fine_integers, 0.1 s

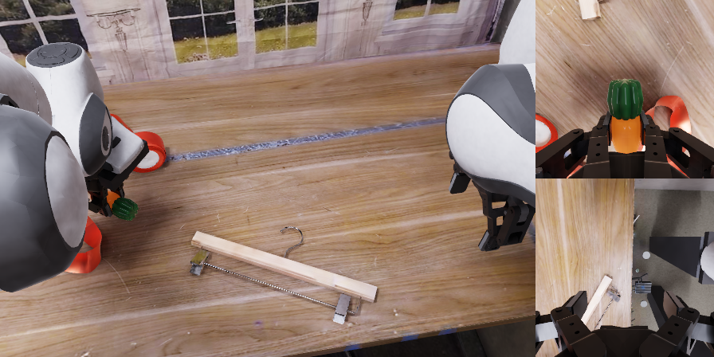R 320 -253 305, -3 0 -100, -100 0 3, 85. L 588 249 107, 2 1 -100, -79 61 -1, 28. Camera -16 77 860, 62 -12 -78, -18 -98 0
31956,-25346,30539,22057,-22120,-288,8495,58795,24890,10690,-13685,28022,-51,2756

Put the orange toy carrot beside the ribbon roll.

31951,-25346,30534,22057,-22118,-290,8495,63830,22569,8818,-13790,28223,-10,11
